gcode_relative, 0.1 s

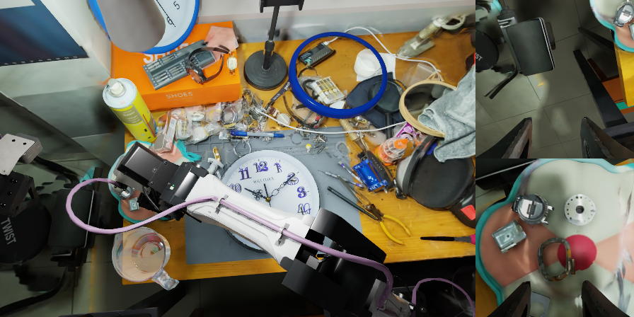R 292 171 60, 18 44 -88, 92 -39 0, 36. L 269 376 188, -1 0 -100, -34 -94 0, 35. Camera 146 -1 760, 27 -2 -96, -8 -100 0

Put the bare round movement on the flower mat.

T1 G91 G1 X0.0 Y-7.9 Z0.5 A0.0 B0.2 C-1.5 S36.2
